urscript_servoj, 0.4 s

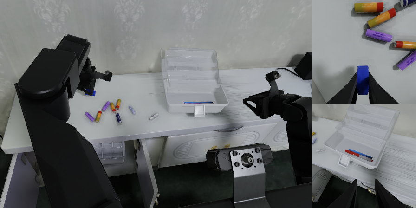R joints -16 38 -9 -129 -51 -4 85, 507 -286 516, 77 28 -57, 34 -94 0, 29. L joints 87 -20 -93 33 -9 -79 20, 725 246 387, 7 -18 -98, -96 25 -12, 16. Torso joints 274. Base. Camera 81 193 1022, 64 -22 -73, -20 -97 12
servoj([-0.2846, 0.6564, -0.1582, -2.2561, -0.8886, -0.0773, 1.4880]) # right
rq_move(181) # right
servoj([1.5225, -0.3545, -1.6298, 0.5760, -0.1492, -1.3717, 0.3457]) # left
rq_move(214) # left
set_torso([0.274])
set_base([0.000, 0.000, 0.0000])

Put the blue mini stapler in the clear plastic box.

rq_move(179) # right
servoj([1.4532, -0.4221, -1.3944, 0.6915, 0.9778, -1.2392, -0.9480]) # left
rq_move(255) # left
set_base([0.000, 0.000, -0.0004])
